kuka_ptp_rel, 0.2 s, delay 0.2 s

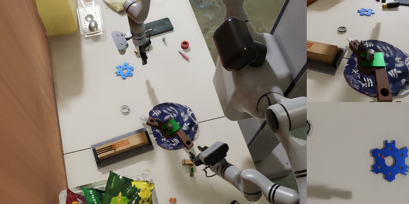R joints -115 -57 4 -82 -69 -50 -164, 304 -322 92, -6 -1 -100, 21 -98 0, 39. L joints 6 -59 141 116 76 18 -107, 184 151 103, 28 -65 -71, -92 -40 1, 37. Camera 436 542 1385, -9 -44 -89, -98 21 0

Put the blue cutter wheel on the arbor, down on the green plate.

R: PTP_REL {A1 -0.60, A2 0.02, A3 0.26, A4 1.31, A5 0.61, A6 -0.51, A7 -1.34}
R: GRIP(37.8)
L: GRIP(38.8)
